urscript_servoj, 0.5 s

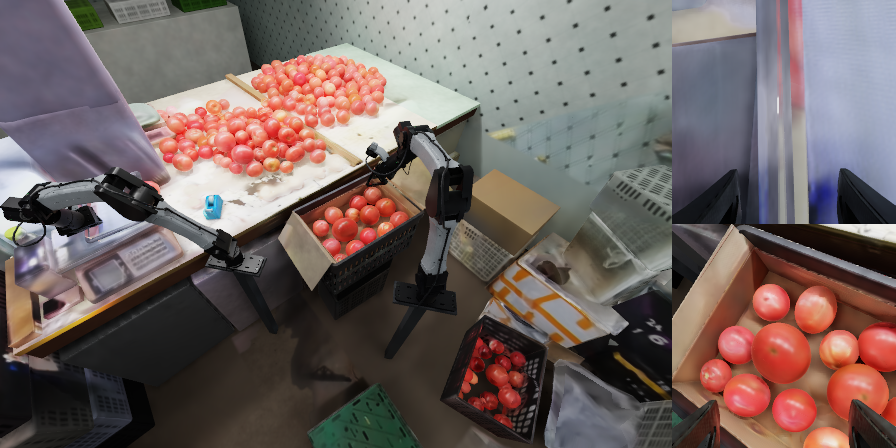R joints 22 107 102 -72 -38 -47, 325 -104 216, -7 64 -77, 95 -20 -25, 67. L joints 103 125 116 -65 30 56, -29 834 149, 44 34 -83, 67 -74 5, 50. Camera -435 -122 891, 61 12 -78, 20 -98 0
servoj([0.3816, 1.8630, 1.7723, -1.2592, -0.6647, -0.8178]) # right
rq_move(82) # right
servoj([1.8025, 2.1890, 2.0202, -1.1340, 0.5260, 0.9808]) # left
rq_move(125) # left

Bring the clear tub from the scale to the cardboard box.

rq_move(83) # right
servoj([1.8036, 2.1808, 2.0142, -1.1285, 0.5259, 0.9807]) # left
rq_move(255) # left
